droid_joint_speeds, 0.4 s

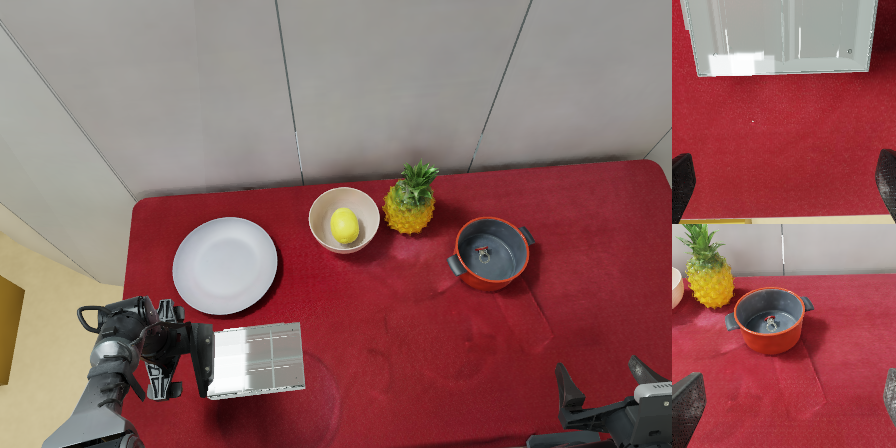R joints 5 -1 -26 -5 58 3, 122 -316 266, 89 0 -46, 0 -100 0, 100. L joints 11 88 -44 -2 51 100, 230 337 108, -1 0 -100, -100 -2 1, 100. Camera 7 54 1024, 45 -2 -89, -9 -100 -2

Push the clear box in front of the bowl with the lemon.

[0.00, 0.00, 0.00, 0.00, 0.00, 0.00, 0.00, -0.03, 0.18, 0.14, -0.01, -0.31, -0.01, 0.00]
